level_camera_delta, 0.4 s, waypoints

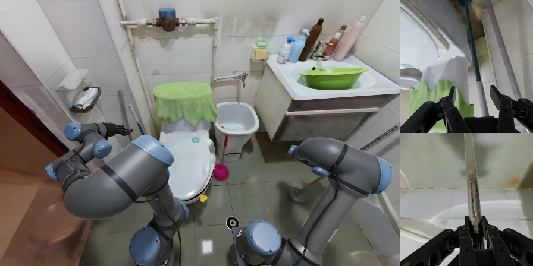R 895 991 559, 58 81 0, -5 4 100, 23. L -428 715 673, 32 67 67, -90 0 43, 62. Camera 1369, 0 74 67, 100 0 0

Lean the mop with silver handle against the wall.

R513498509495522497477 L500500500501500500501
